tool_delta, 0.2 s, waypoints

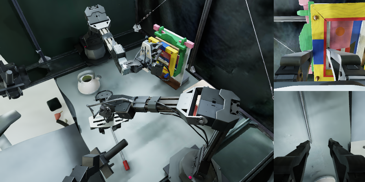R -127 695 375, -18 98 11, -94 -14 -32, 32. L 108 514 711, 74 2 67, -2 100 -1, 25. Camera 794, -1 76 65, 100 1 0

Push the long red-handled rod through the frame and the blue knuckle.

R515486520507510495499 L498489507502499497475
